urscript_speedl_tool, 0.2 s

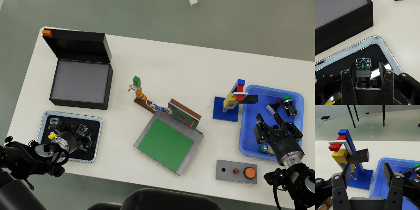R 350 929 262, -16 45 88, 98 18 9, 59. L -280 1119 258, 25 82 51, 83 9 -55, 51. Camera 1154, 0 95 31, 100 0 0

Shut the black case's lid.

speedl(in_tool([0.000, 0.000, 0.000, 0.00, 0.00, 0.00]), a=5) # right
rq_move(79) # right
speedl(in_tool([0.111, -0.066, -0.123, 0.09, 0.07, -0.08]), a=5) # left
rq_move(122) # left
